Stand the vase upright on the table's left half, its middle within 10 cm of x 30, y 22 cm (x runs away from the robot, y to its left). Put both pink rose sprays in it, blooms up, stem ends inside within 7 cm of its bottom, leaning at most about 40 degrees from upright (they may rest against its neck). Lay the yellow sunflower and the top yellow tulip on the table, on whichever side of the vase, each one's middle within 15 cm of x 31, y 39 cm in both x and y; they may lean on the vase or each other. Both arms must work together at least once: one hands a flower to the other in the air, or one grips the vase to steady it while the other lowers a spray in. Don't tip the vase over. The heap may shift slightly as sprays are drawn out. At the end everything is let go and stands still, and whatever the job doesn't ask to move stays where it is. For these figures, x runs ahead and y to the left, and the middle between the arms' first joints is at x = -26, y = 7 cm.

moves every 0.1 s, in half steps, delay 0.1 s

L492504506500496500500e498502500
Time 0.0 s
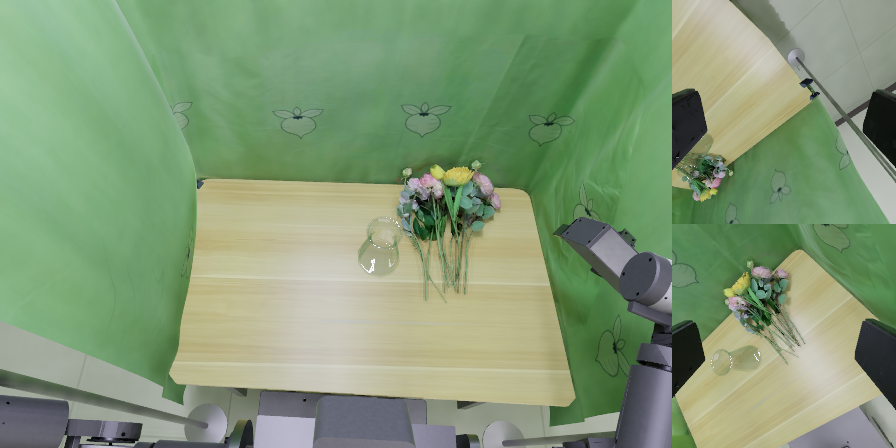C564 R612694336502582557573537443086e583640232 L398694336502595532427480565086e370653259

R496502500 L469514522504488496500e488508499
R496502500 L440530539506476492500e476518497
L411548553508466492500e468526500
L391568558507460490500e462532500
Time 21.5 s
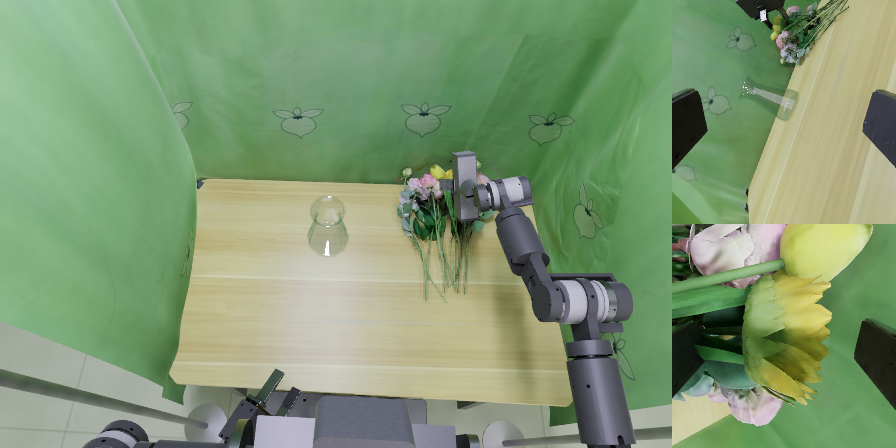C564 R587775419508579561489440579086e596690310 L482780291551508586534590472086e377766212

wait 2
R500500500500500498495
R500500500500500498495
R500502500498500500492
R500500500500500500492
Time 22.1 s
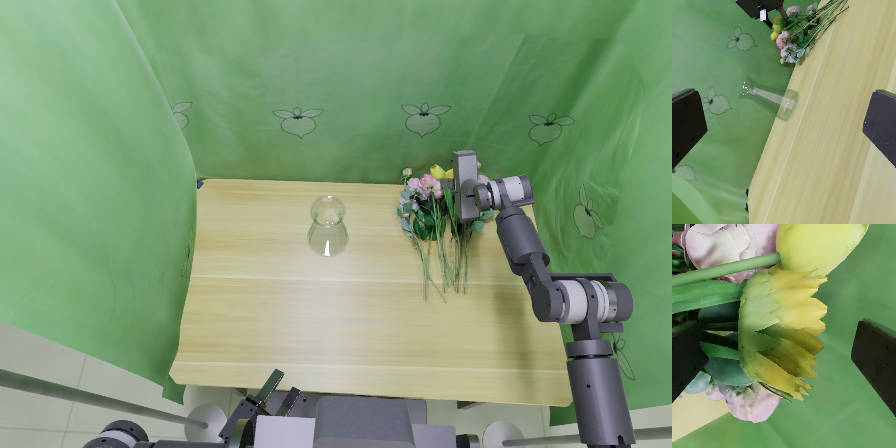C564 R587775420509579561489440579080e596690310 L482780291551508586534590472086e377766212

R500500500500500500492
R500500500500500500492
R500500500500500500492
R500500502500500500492
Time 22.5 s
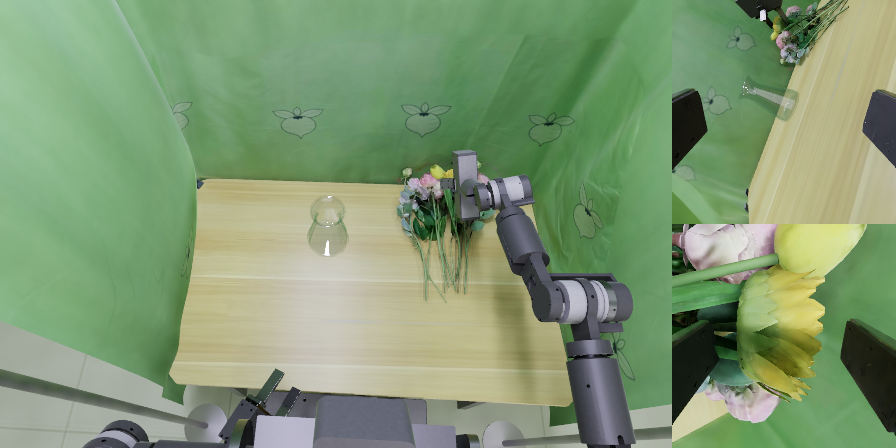C564 R587775420509579561489440579068e596690310 L482780291551508586534590472086e377766212

R500500500500500500492
R500500500500500500492
R500500500500500500492
R500500500500500500492
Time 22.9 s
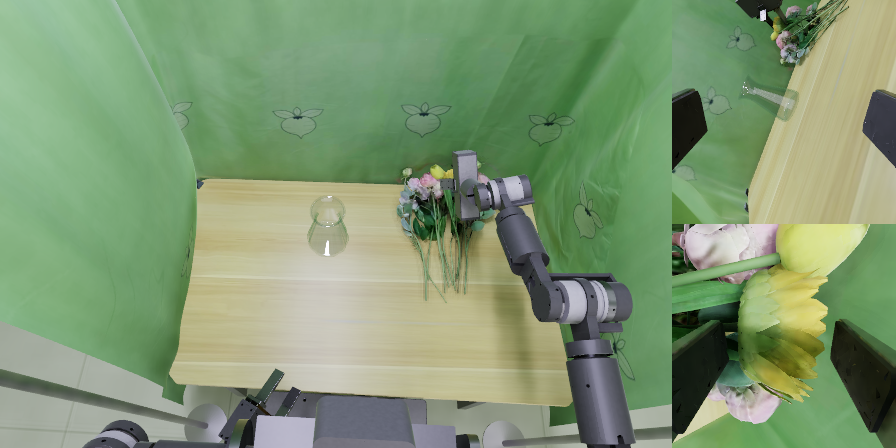C564 R587775420509579561489440579056e596691310 L482780291551508586534590472086e377766212

R500500500500500500492
R500500500500500500492
R500500500500500500492
R500500500500500500492
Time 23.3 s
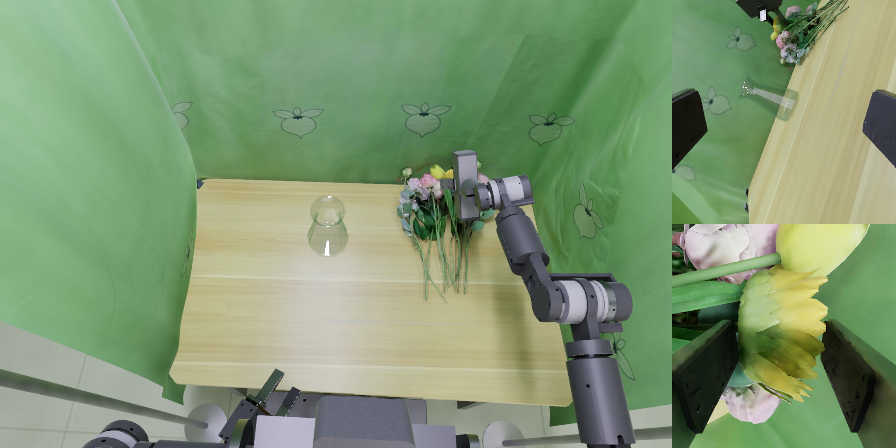C564 R587775420509579561489440579044e596691310 L482780291551508586534590472086e377766212

R500500500500500500492
R500500500500500500492
R500500500500500500492
R500500500500500500492
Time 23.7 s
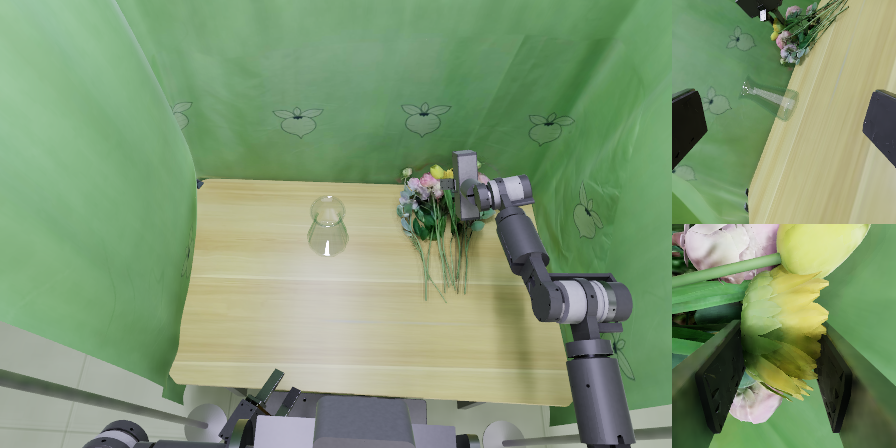C564 R587775420509579561489440579033e596691310 L482780291551508586534590472086e377766212

R500500500500500500492
R500500500500500500492
R500500500500500500492
R500500500500500500492
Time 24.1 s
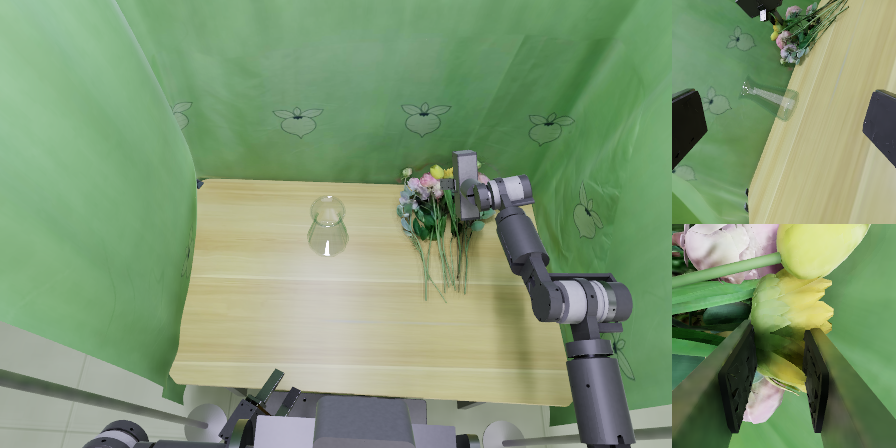C564 R587775420509579561489440579021e596691310 L482780291551508586534590472086e377766212

R500500500500500500492
R500500500500500500493
R500500500500500500494
R500500500500500500495
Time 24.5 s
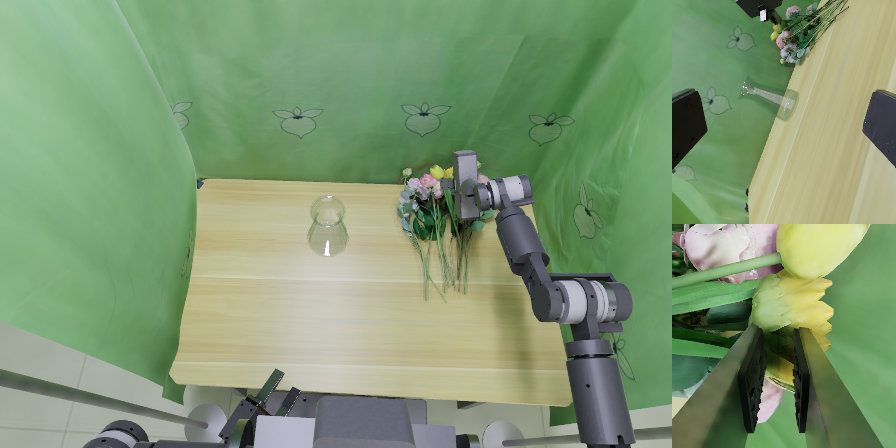C564 R587775420509579561489440579012e596691310 L482780291551508586534590472086e377766212

R500500500500500500495
R500500500500500500495
R500500500500500500495
R500500500500500500506
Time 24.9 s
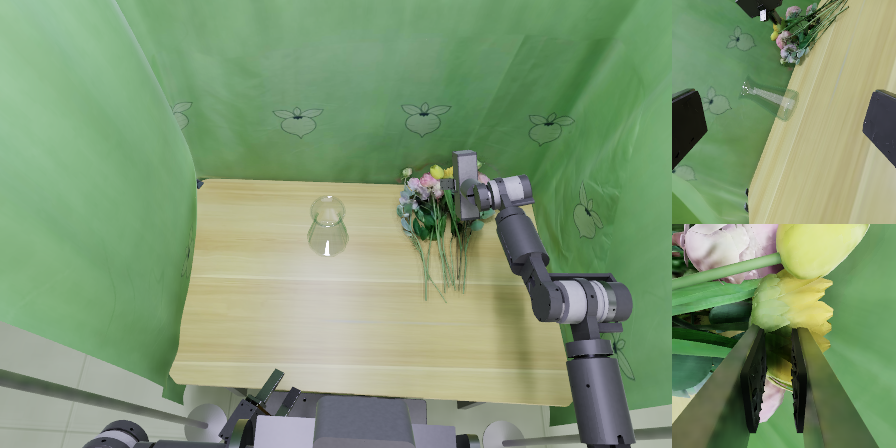C564 R587775420509579561489440579011e596691310 L482780291551508586534590472086e377766212

hold
hold
hold
R496488504504498500500
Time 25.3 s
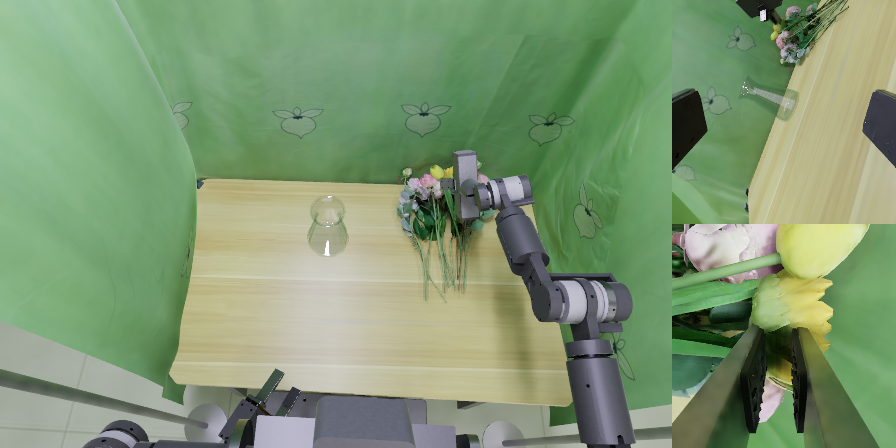C564 R587775420509579561489440579011e596690310 L482780291551508586534590472086e377766212

R492478506506498500500
R492476508506500500500
R492476508508500500500
R492476508508498498500
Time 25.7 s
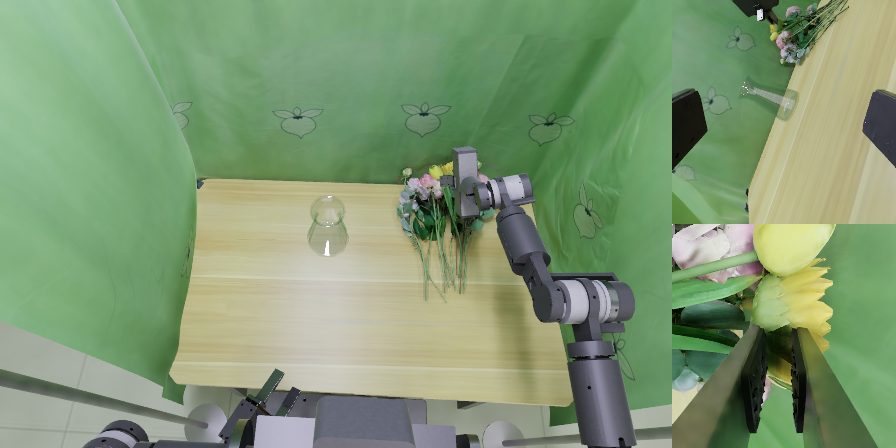C564 R586771421509576564488437577011e596688309 L482780291551508586534590472086e377766212

R492476508506498498500
R494476500510498499500
R496474494516496499500
R496472494516496499500
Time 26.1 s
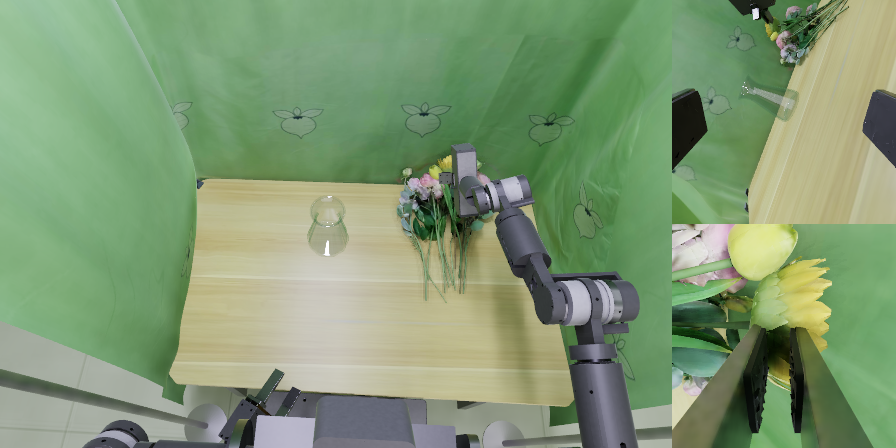C564 R585766421508571570486432572009e594683308 L482780291551508586534590472086e377766212

R496478496512496499500
R496478496512496499500
R496474496514496499500
R496470496516496499500
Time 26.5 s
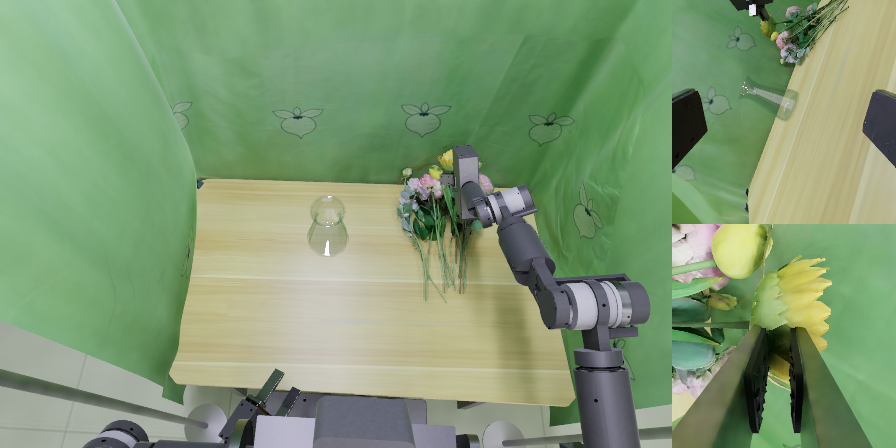C564 R584761421506564577484425564009e593677304 L482780291551508586534590472086e377766212

R498478496512496499500
R496480494512496499506
R496474494516496499500
R496470494516496499500
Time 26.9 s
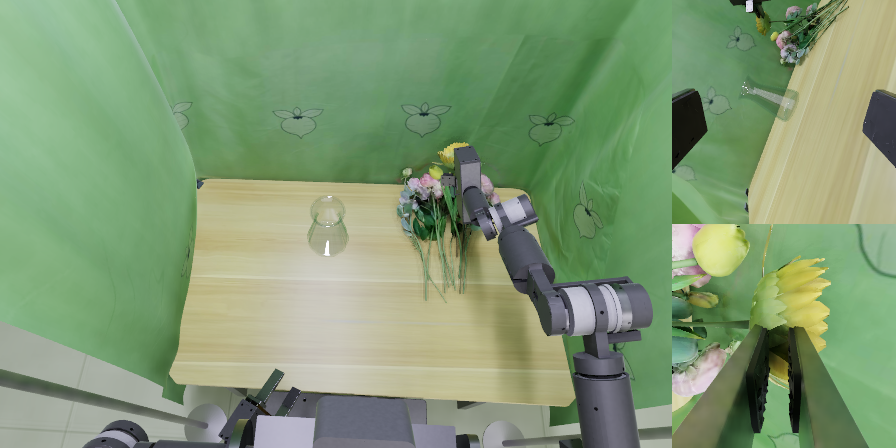C564 R583756419504555583481418555008e589673301 L482780291551508586534590472086e377766212

R496478496510496499500
R498490500504498500506
R500498500
hold
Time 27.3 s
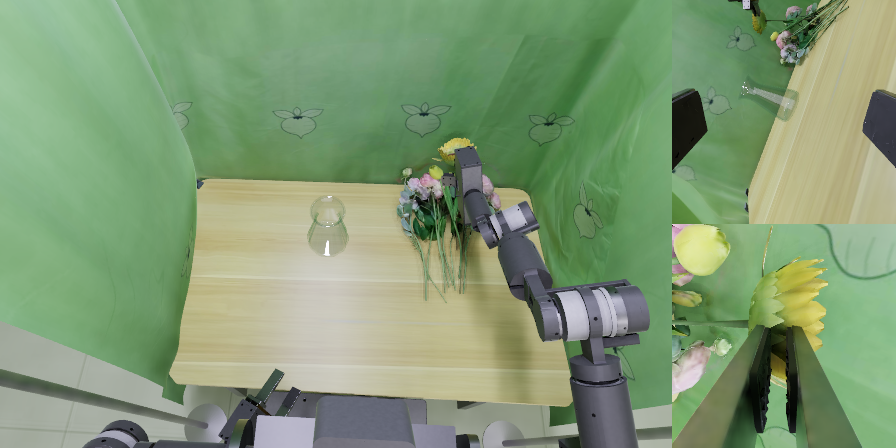C564 R583752419503550587480415549006e587671299 L482780291551508586534590472086e377766212

R498500500500500500506
hold
hold
hold
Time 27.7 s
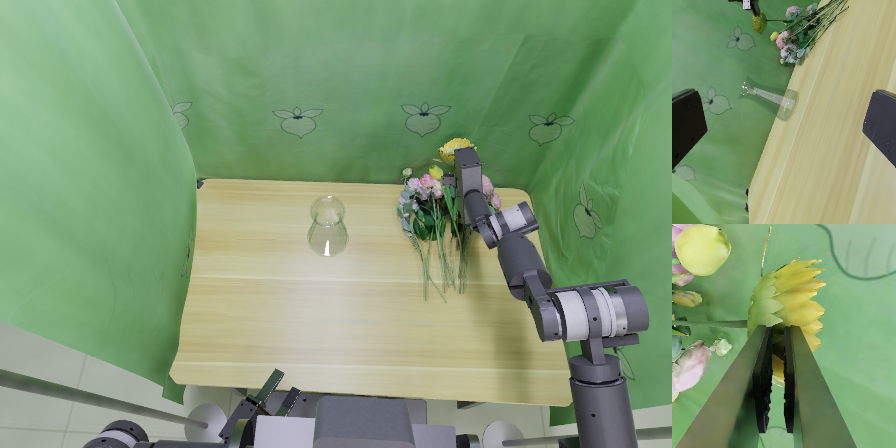C564 R583752419503550587480415549005e586671299 L482780291551508586534590472086e377766213

L500502506e500504504
L499508524498496496500e510512507
L500516548493490490500e527526513
R500500500500500500506 L502520570489484487500e541538520
L503520590487480481500e553546527
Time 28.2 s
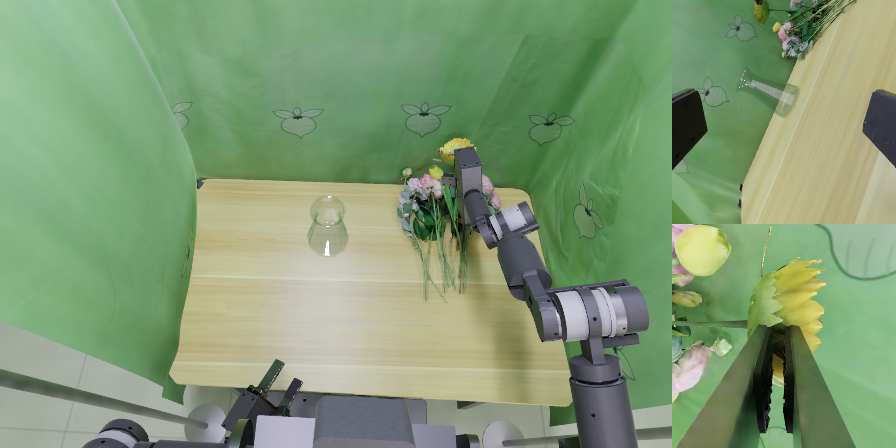C564 R583752419503550587480415549004e586672299 L482782298547508588540587471086e381770215

L507518604485480475500e564550539
L516512613484480471500e575552550
L524504619482480467500e583550562
L534494622482482461500e590546572
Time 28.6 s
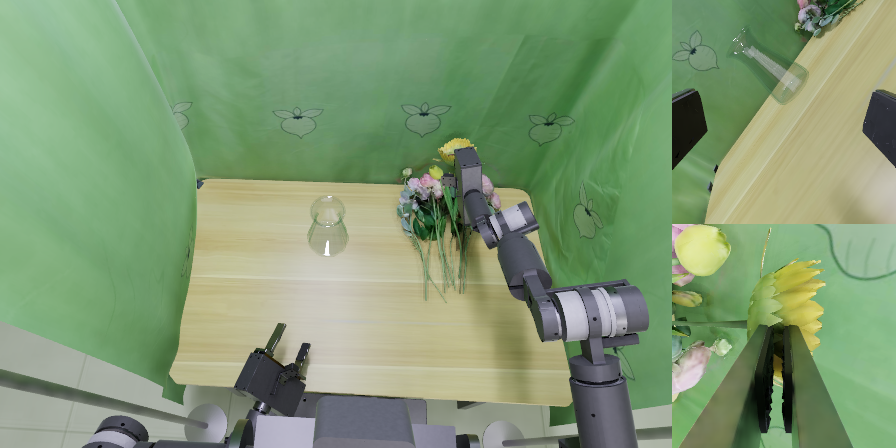C564 R583752419503550587480415549004e586672299 L484786321535512593560573468086e395780224

L546480622482486457500e592536581
L558464615482490455500e593526587
L569452605482496453500e593514589
L577440592484500455500e589502588
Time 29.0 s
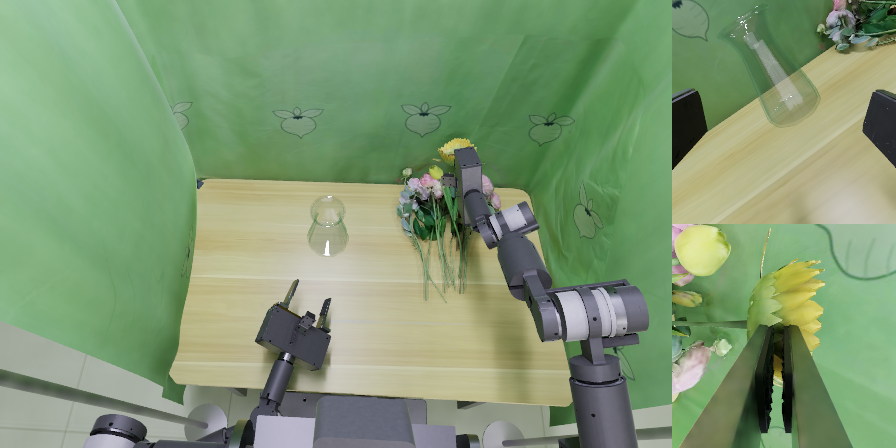C564 R583752419503550587480415549004e586672299 L496781347530515594583544466086e415787241

L580430578486504459500e582492584
L579426562488506463500e574484576
L574426546488508467500e565480565
L566434533491508472500e553480553
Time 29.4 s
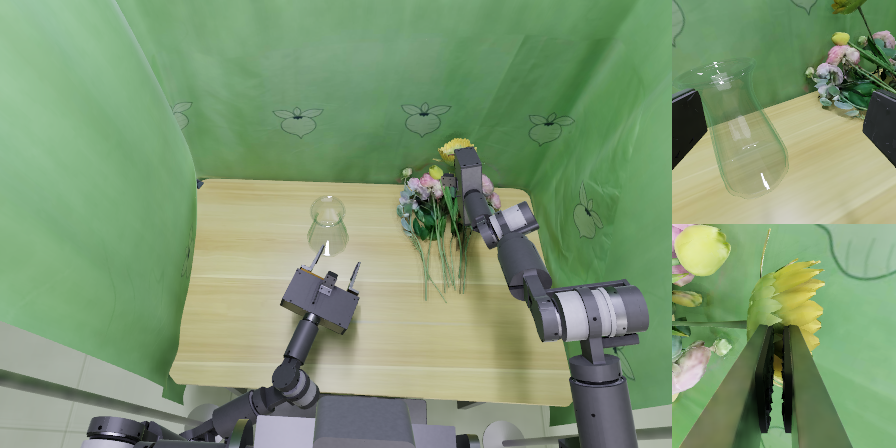C564 R583752419503550587480415549004e586672299 L513767362538515591591513460086e432786258

L549450520495506480500e536482538
L527470511497504490500e521490521
L508488504e508496508
hold
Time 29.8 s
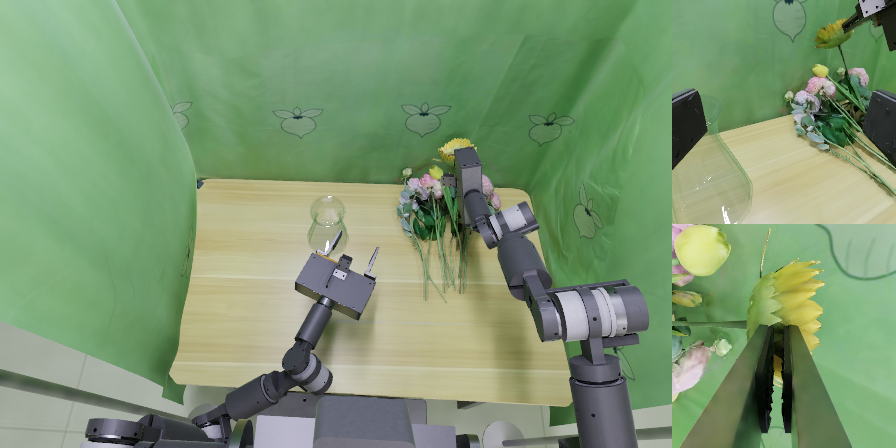C564 R583752419503550587480415549003e586671299 L521758366543514589590501456086e439783265

hold
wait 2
R498490496506500500500
R494478492512498497500
R492474492514498495500
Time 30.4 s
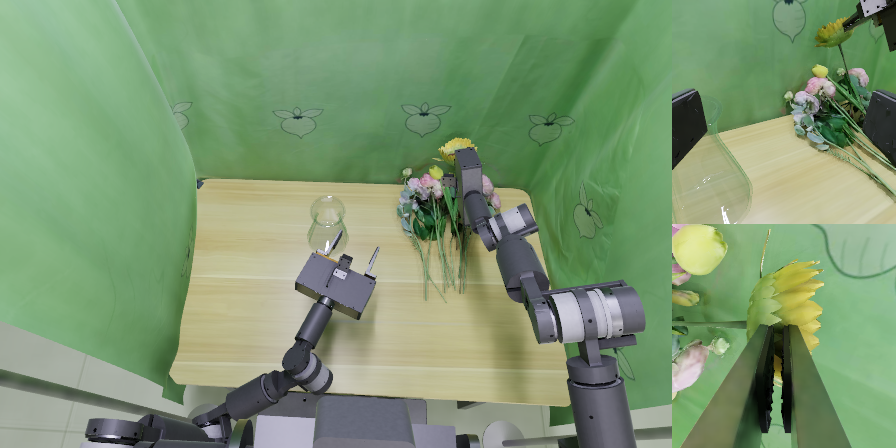C564 R582751418503547588480414546003e584671298 L521758366543514589590501456086e439782265

R494472494512500497500
R492472494512498497500
R492474492514498497500
R492476492514500495500
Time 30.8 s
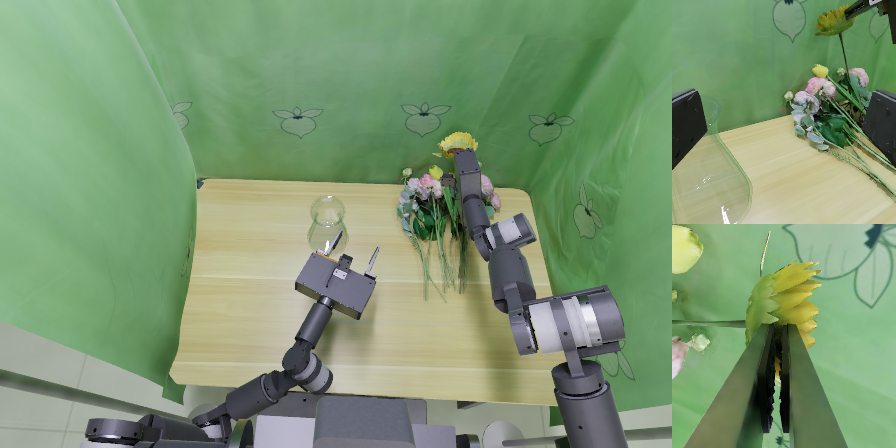C564 R581745417503538592477410538002e576671294 L521758366543514589590501456086e439782265

R492474492512500495500e492496490
R492474492512498497500e504490496
R496474498508500500500
R498474504
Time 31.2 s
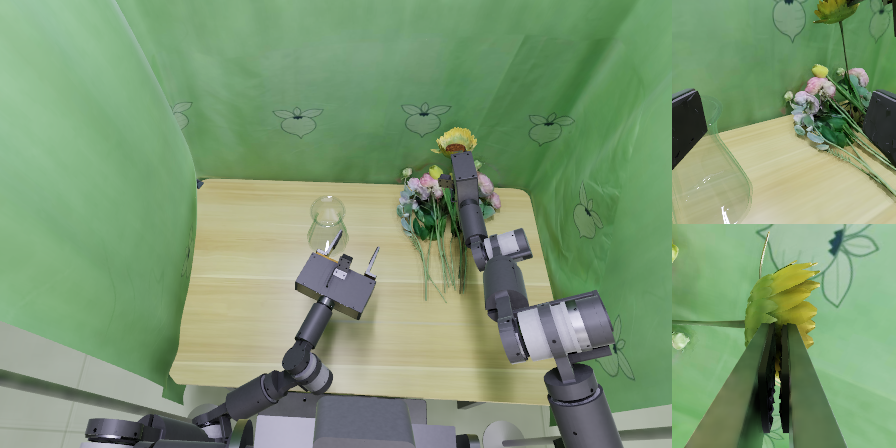C564 R579740415503530595475408529002e573671292 L521758366543514589590501456086e439782265

R496472504e528474501
R498478502e532474502
R500478504498500502500
R498474504
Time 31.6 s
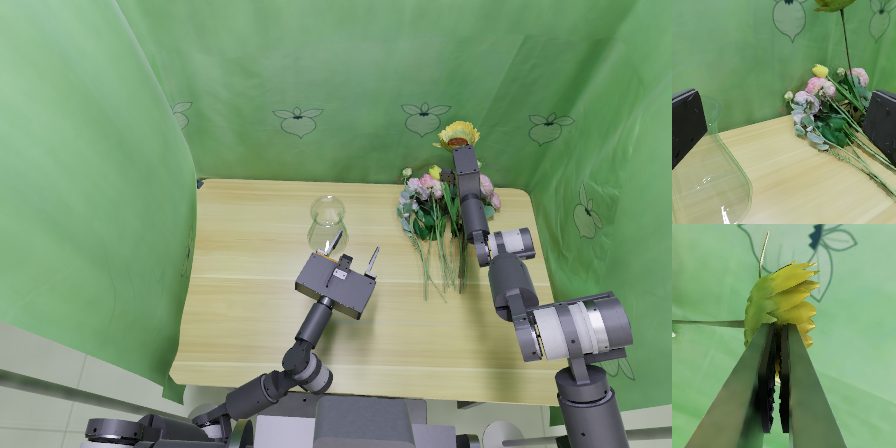C564 R579735416503529596475408529002e577667291 L521758366543514589590501456086e439782265

R498472504500498498500
R498478504
R498478504
R498476504e522484499
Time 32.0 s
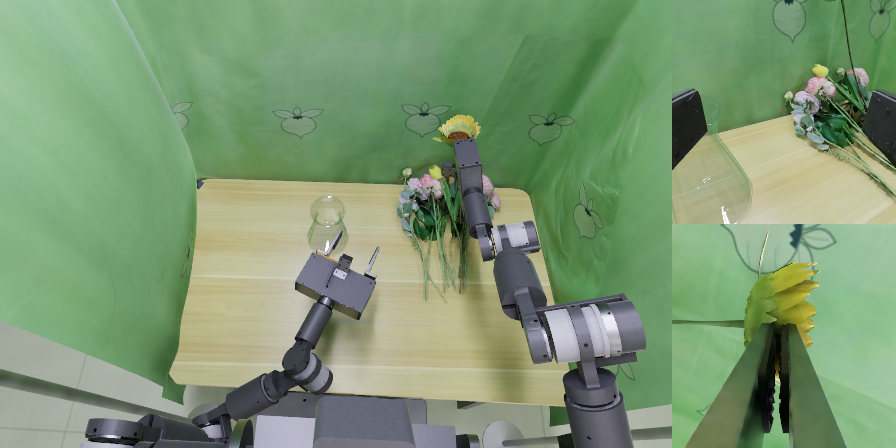C564 R578729417503529596474408529002e579664290 L521758366543514589590501456086e439782265

R498474504500500498500e524484499
R500478504
R498490502
hold
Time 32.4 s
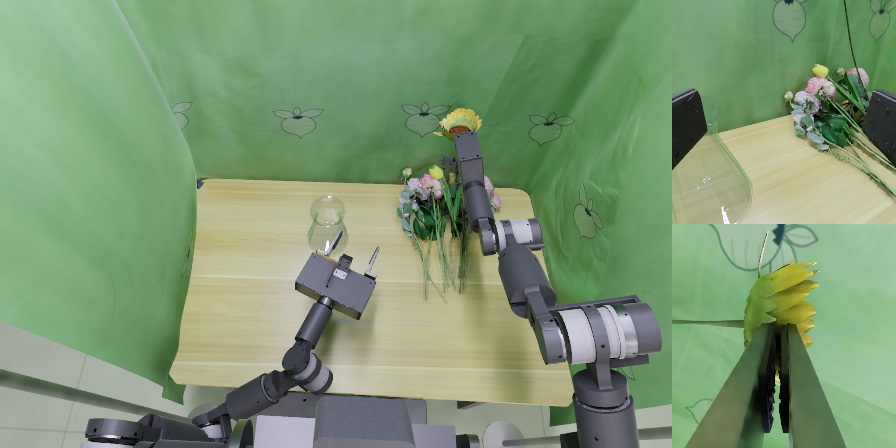C564 R578725417503530595472408529002e582662289 L521758366543514589590501456086e439782265

hold
hold
R486514491494500508500e504496500
R444550467476504535500e506490496
R390582433457508562500e505484490
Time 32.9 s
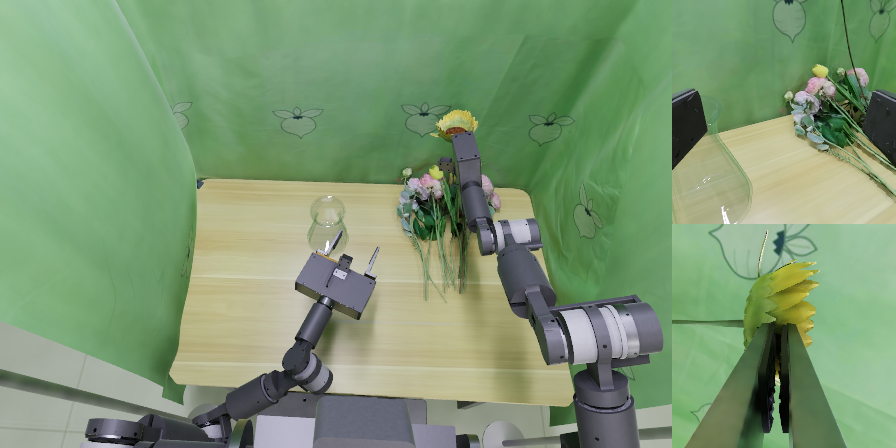C564 R574728416501534594479408534002e582661289 L521758366543514589590501456086e439782265

R349592400444508573500e505482488
R334576378440508573500e507480488
R352548381447506559500e505484488
R404522419464504536500e504490492
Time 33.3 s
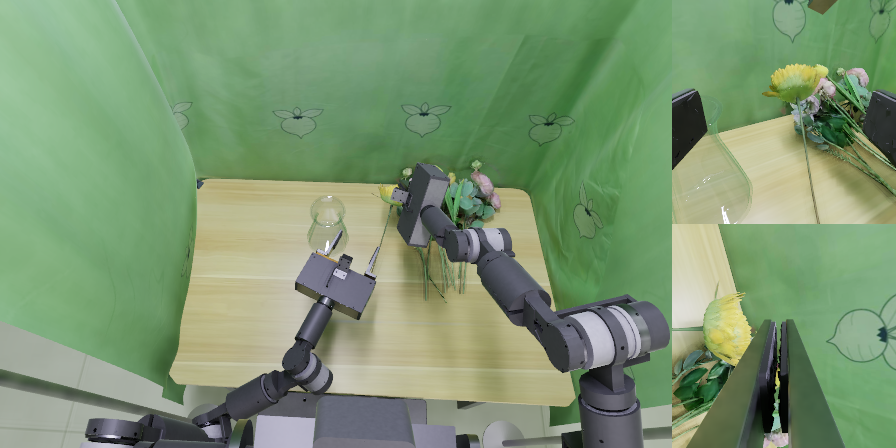C564 R542745393480565573527432568002e584657287 L521758366543514589590501456086e439782265

R464504470487502513500e502496498
R494500496
hold
hold
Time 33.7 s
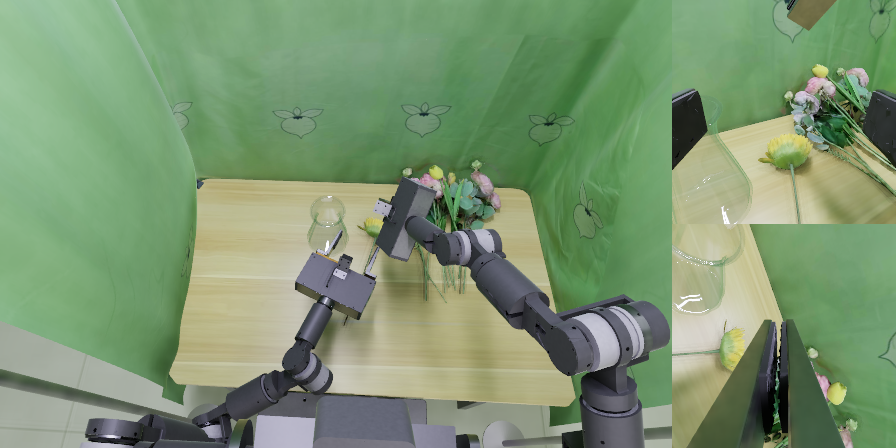C564 R534747386473570566535443575001e584656286 L521758366543514589590501456086e439782265

hold
R516510503496506502500e500504502
R555542509486524507500e497514512
R599578517477546513500e491526520
R631596517473560515500e487538529
